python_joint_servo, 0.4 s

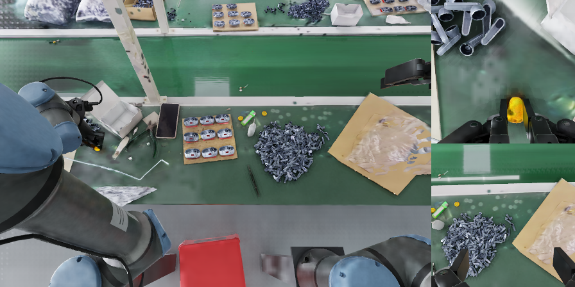R joints -73 -55 -112 -78 81 15, 373 -376 415, 46 -3 -89, -3 -100 2, 88. L joints -52 -102 -129 -39 90 33, 426 467 18, 1 0 -100, 7 -100 0, 18. Camera 72 2 759, 44 1 -90, 0 -100 -1
right.servo_j([-1.276, -0.955, -1.954, -1.353, 1.411, 0.266])
right.gripper.move(0.088)
left.servo_j([-0.912, -1.778, -2.250, -0.679, 1.568, 0.572])
left.gripper.move(0.018)

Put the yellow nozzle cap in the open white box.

left.servo_j([-0.913, -1.706, -2.222, -0.778, 1.568, 0.571])
left.gripper.move(0.000)
